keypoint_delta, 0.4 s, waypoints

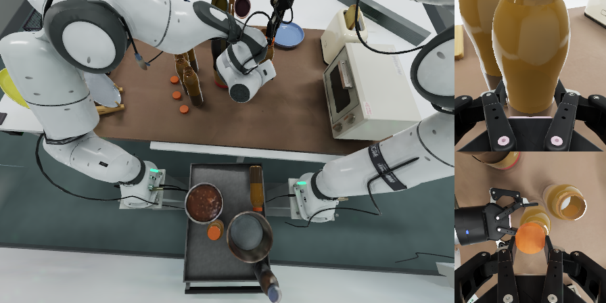R 174 472 631, -3 100 -3, 45 4 89, 42. L 174 612 635, 38 44 81, 90 0 -43, 59. Camera 702, 0 95 32, 100 0 0

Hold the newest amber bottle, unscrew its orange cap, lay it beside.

R497495500522502538486498466 L501501499464502517537502483
